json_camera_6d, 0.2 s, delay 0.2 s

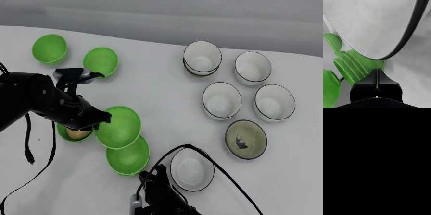R -46 180 687, -54 -35 77, -7 93 37, 0. L -160 38 621, 24 29 93, -97 -3 26, 3. Camera 751, 0 -41 -91
{"right": {"position": [-0.046, 0.180, 0.687], "rotation": [0.837, -0.142, 0.528, -0.074, 0.927, 0.367], "gripper": 0.000}, "left": {"position": [-0.160, 0.038, 0.621], "rotation": [-0.102, 0.957, -0.273, -0.966, -0.030, 0.257], "gripper": 0.003}}

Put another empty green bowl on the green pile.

{"right": {"position": [-0.048, 0.177, 0.692], "rotation": [0.841, -0.146, 0.521, -0.065, 0.929, 0.365], "gripper": 0.000}, "left": {"position": [-0.147, 0.060, 0.615], "rotation": [-0.117, 0.962, -0.245, -0.963, -0.050, 0.264], "gripper": 0.000}}
